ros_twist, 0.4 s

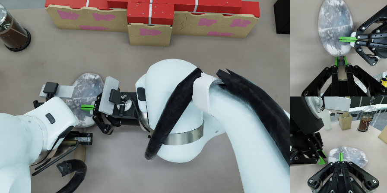R 445 156 45, 17 91 -38, 98 -20 -2, 0. L 371 175 34, 12 -20 -97, -10 -98 19, 23. Camera 300 5 650, 27 0 -96, -5 -100 -1

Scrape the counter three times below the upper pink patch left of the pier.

right_twist: {linear: {x: -0.021, y: 0.003, z: -0.024}, angular: {x: 0.00, y: 0.00, z: 0.00}}
right_gripper: {position: 0.000}
left_twist: {linear: {x: -0.016, y: 0.001, z: -0.001}, angular: {x: 0.00, y: 0.00, z: 0.00}}
left_gripper: {position: 0.000}
